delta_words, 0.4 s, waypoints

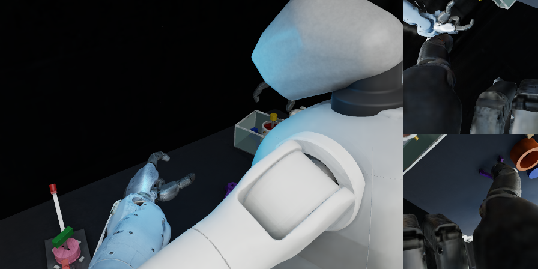R 236 572 1057, -11 99 -12, 84 2 -55, 92, tips -67 -40 198, -69 -147 199, -27 -76 98, -7 -80 92, 11 -87 83. L -59 565 696, 62 40 68, -72 -4 69, 75, tips -59 54 199, -59 143 200, -22 76 100, -3 78 94, 16 85 83. Camera 797, 0 55 84, 100 0 0

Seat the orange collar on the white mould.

R left 19 down 47 near 41 tipaway 1 ccw 4 tipright 3 open 2t500500500i500501500m500500500l500500500 L right 0 tipaway 0 open 2t500501500i500500500m500500500r500500500l500500500
